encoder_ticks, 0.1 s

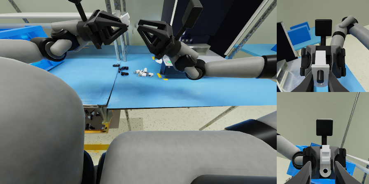R joints 42 135 78 -140 117 -55 -29, 365 48 253, -6 87 49, 95 -10 30, 26. L joints -65 91 -58 -124 91 -31 -76, 372 101 254, -14 -98 14, -95 9 -30, 15. Torso joints 320. Base. Camera 62 60 296, 69 -1 -72, 0 -100 0
2521,3586,2937,459,3381,1421,1721,26,1313,3088,1384,637,3088,1694,1188,15,320,0,0,2048

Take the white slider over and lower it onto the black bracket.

2521,3595,2943,464,3384,1421,1731,25,1314,3088,1384,637,3089,1693,1188,0,320,0,0,2048
